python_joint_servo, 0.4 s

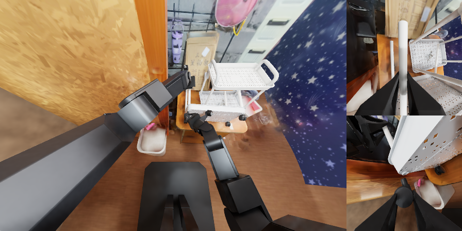R joints 6 2 14 -102 -66 -26 27, 504 -63 209, 75 46 -47, -26 -45 -86, 31. L joints 53 9 -52 38 60 24 -44, 727 -90 234, 43 -36 -83, -14 -93 34, 15. Torso joints 41. Base. Camera 217 24 720, 50 0 -87, 0 -100 0
right.servo_j([0.110, 0.027, 0.252, -1.779, -1.150, -0.462, 0.479])
right.gripper.move(0.031)
left.servo_j([0.918, 0.160, -0.904, 0.658, 1.047, 0.419, -0.765])
left.gripper.move(0.015)
torso.move(0.041)
base.move(0.000, 0.000, 0.000)

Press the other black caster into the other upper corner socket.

right.servo_j([0.075, 0.027, 0.241, -1.747, -1.150, -0.484, 0.490])
right.gripper.move(0.000)
left.servo_j([0.923, 0.146, -0.959, 0.664, 1.118, 0.429, -0.739])
left.gripper.move(0.000)
